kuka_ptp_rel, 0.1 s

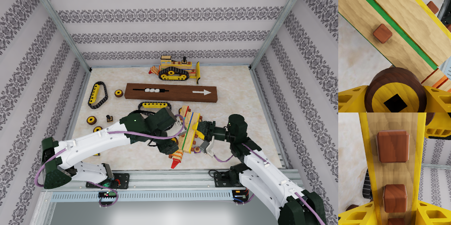R joints 17 45 17 5 -51 -109, 193 -110 165, 31 92 -25, 7 24 97, 31. L joints -60 80 70 -53 10 -2, 128 -4 180, 5 -47 -88, -89 -41 17, 51. Camera -102 2 848, 49 1 -87, -1 -100 -1

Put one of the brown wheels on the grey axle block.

R: PTP_REL {A1 0.16, A2 -0.28, A3 -0.10, A4 -0.03, A5 0.07, A6 -0.02}
R: GRIP(0.0)
L: PTP_REL {A1 -0.06, A2 0.03, A3 -0.24, A4 0.02, A5 -0.06, A6 -0.10}
L: GRIP(10.8)
